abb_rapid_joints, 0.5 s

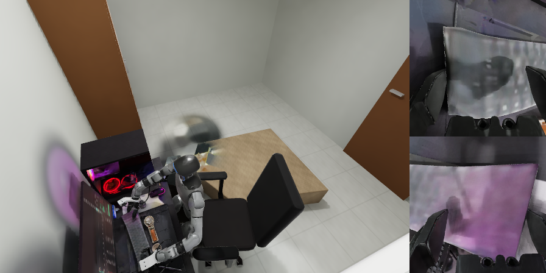R joints -55 -21 34 63 51 36 25, 403 -99 25, 49 48 -73, 31 -88 -36, 83. L joints -26 53 -23 25 -84 36 -3, 366 214 35, 70 -33 -63, 5 -86 50, 84. Camera 188 689 1372, -29 -67 -69, -92 40 0
T_ROB_R: MoveAbsJ [-54.6,-21.3,33.8,63.4,51.5,36.0,25.0], vmax, fine, tool0;
T_ROB_R: g_MoveTo 83.5;
T_ROB_L: MoveAbsJ [-25.9,53.2,-23.5,24.8,-84.2,35.8,-2.9], vmax, fine, tool0;
T_ROB_L: g_MoveTo 83.8;

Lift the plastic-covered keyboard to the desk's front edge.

T_ROB_R: MoveAbsJ [-54.2,-26.4,29.2,45.2,58.4,50.1,13.6], vmax, fine, tool0;
T_ROB_R: g_MoveTo 84.0;
T_ROB_L: MoveAbsJ [-27.5,56.7,-19.4,16.0,-93.0,42.4,7.7], vmax, fine, tool0;
T_ROB_L: g_MoveTo 84.0;
